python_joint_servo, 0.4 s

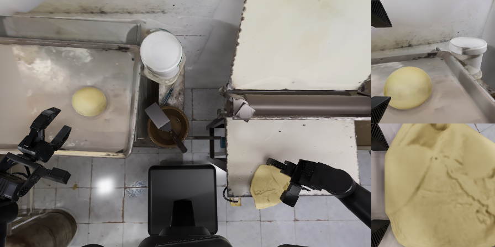R joints -28 -100 71 -118 46 -23 38, 199 -441 -12, 3 -2 -100, 46 89 0, 103. L joints 60 51 59 -126 -19 -19 -27, 404 397 261, 84 -31 -46, -43 16 -89, 103. Camera 302 7 931, 11 -2 -99, 0 -100 2
right.servo_j([-0.495, -1.741, 1.238, -2.054, 0.794, -0.400, 0.660])
right.gripper.move(0.103)
left.servo_j([1.051, 0.897, 1.028, -2.206, -0.332, -0.330, -0.463])
left.gripper.move(0.103)

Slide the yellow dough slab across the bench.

right.servo_j([-0.491, -1.747, 1.242, -2.086, 0.821, -0.400, 0.663])
